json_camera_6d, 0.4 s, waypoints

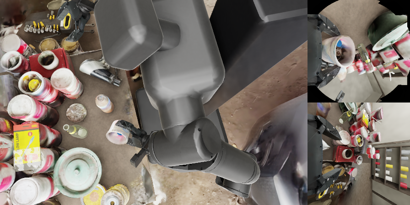R -395 -301 853, -75 47 46, -43 -88 21, 108. L -180 129 970, -88 -28 38, -8 -71 -70, 106. Camera 1175, 0 -26 -96
{"right": {"position": [-0.395, -0.301, 0.853], "rotation": [-0.506, 0.045, -0.861, -0.429, -0.880, 0.206], "gripper": 0.108}, "left": {"position": [-0.180, 0.129, 0.970], "rotation": [-0.468, 0.643, -0.606, -0.078, -0.713, -0.697], "gripper": 0.106}}

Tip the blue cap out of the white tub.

{"right": {"position": [-0.395, -0.301, 0.853], "rotation": [-0.506, 0.045, -0.861, -0.429, -0.880, 0.206], "gripper": 0.108}, "left": {"position": [-0.177, 0.101, 0.970], "rotation": [-0.482, 0.800, -0.357, -0.180, -0.489, -0.854], "gripper": 0.065}}
